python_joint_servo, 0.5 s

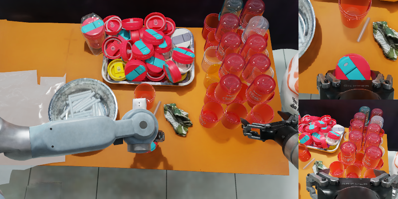R joints -110 22 62 138 87 -39 32, 385 -297 296, 65 12 -75, 18 -98 -1, 104. L joints 0 -64 66 -98 -135 8 -71, 380 12 68, 16 -4 -99, 1 -100 5, 82. Camera 115 2 1086, 37 0 -93, -1 -100 0
right.servo_j([-1.915, 0.386, 1.079, 2.409, 1.520, -0.680, 0.552])
right.gripper.move(0.104)
left.servo_j([-0.002, -1.109, 1.152, -1.717, -2.354, 0.131, -1.246])
left.gripper.move(0.082)

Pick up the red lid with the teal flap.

right.servo_j([-1.848, -0.365, 0.963, 2.279, 2.125, -0.257, 0.729])
left.servo_j([0.010, -0.957, 1.247, -1.915, -2.067, 0.043, -1.126])
left.gripper.move(0.071)
